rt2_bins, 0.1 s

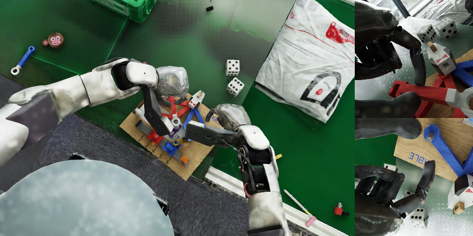R 431 -45 76, -21 32 -92, 84 54 0, 30, tips 93 98 104, 39 142 134, 15 103 70, -4 109 76, -20 104 68. L 443 81 86, 0 -3 -100, -61 79 -2, 9, tips 90 -113 94, 40 -130 128, 15 -102 70, -3 -112 70, -17 -107 70. Camera 141 -94 1157, 24 13 -96, 47 -88 0

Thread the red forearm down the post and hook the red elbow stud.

0 128 129 124 128 128 126 196 128 129 128 128 126 128 128 128 128 128 128 128 128 128 128 128 128 128 128 128 128 255 128 128 128 128 128 128 128 128 128 128 128 128 128 128 128
